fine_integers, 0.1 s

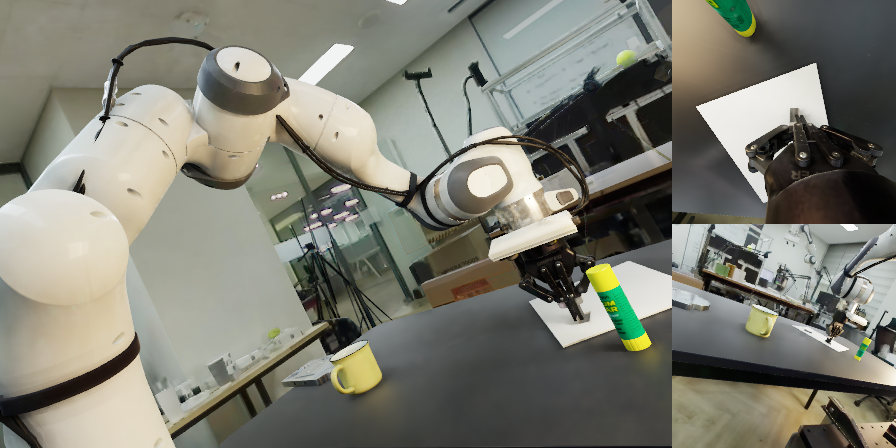R 666 -163 18, 0 0 -100, -16 99 0, 4. Camera -86 -463 286, 72 69 7, 64 -63 -44
66624,-16319,1759,2554,-31308,-76,417

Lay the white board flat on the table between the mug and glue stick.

66568,-16390,1521,2669,-31238,37,0
